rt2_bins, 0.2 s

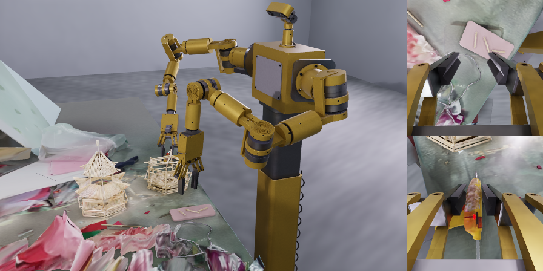R 429 -246 31, 28 60 -75, 90 -43 0, 27. L 495 290 132, 4 -10 -99, -92 -40 0, 50. Camera 937 1679 869, -32 -88 -34, -94 34 0

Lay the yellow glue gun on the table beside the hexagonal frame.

0 124 134 159 125 132 111 213 128 128 128 128 128 128 115
